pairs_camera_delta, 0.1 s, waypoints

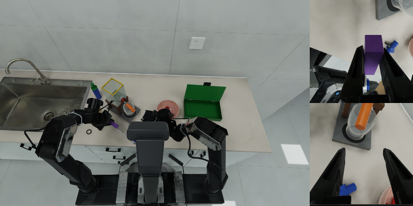R -56 73 918, -70 -28 65, 46 -88 11, 46. L -253 111 923, 34 23 91, 60 -80 -3, 18. Camera 981, 1 -52 -85

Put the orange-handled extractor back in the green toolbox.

R: position x=-25 y=-12 z=+21 rotation rx=-6.2 ry=-6.9 rz=+9.2 grip=+1 | L: position x=-34 y=+20 z=+28 rotation rx=-12.7 ry=-4.5 rz=-7.7 grip=-18
